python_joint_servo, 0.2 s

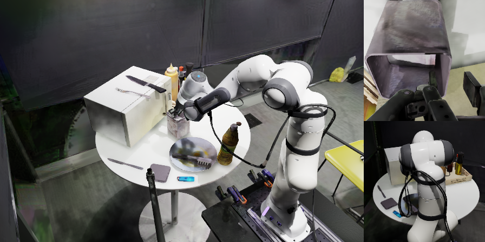R joints 49 8 -31 -130 -2 163 11, 615 191 165, 45 9 -89, -19 98 0, 36. Camera -372 732 1031, 67 -39 -63, -50 -86 0
arm.servo_j([0.852, 0.133, -0.542, -2.261, -0.041, 2.838, 0.191])
arm.gripper.move(0.036)

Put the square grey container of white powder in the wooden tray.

arm.servo_j([0.848, 0.148, -0.533, -2.244, -0.024, 2.853, 0.170])
